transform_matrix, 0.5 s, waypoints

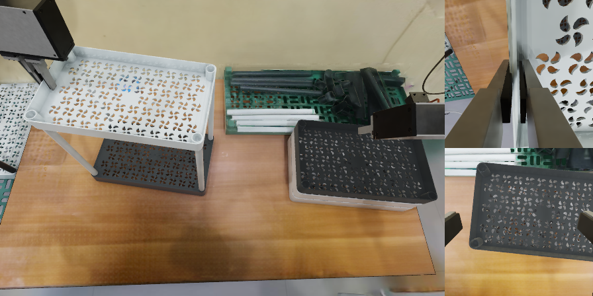R 535 -272 288, 42 0 -91, 1 -100 0, 82. L 624 367 305, -11 1 -99, -15 -99 0, 4. Camera 287 68 718, 44 -5 -90, -2 -100 5
right matrix: 0.909 0.008 0.416 0.535 0.009 -1.000 0.000 -0.272 0.416 0.004 -0.909 0.288; gripper: 0.082
left matrix: 0.983 -0.150 -0.108 0.624 -0.149 -0.989 0.014 0.367 -0.109 0.002 -0.994 0.305; gripper: 0.004

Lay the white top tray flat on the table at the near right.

right matrix: 0.909 0.008 0.417 0.535 0.009 -1.000 0.000 -0.272 0.417 0.003 -0.909 0.288
left matrix: 0.983 -0.150 -0.104 0.625 -0.149 -0.989 0.014 0.367 -0.105 0.002 -0.994 0.327; gripper: 0.000
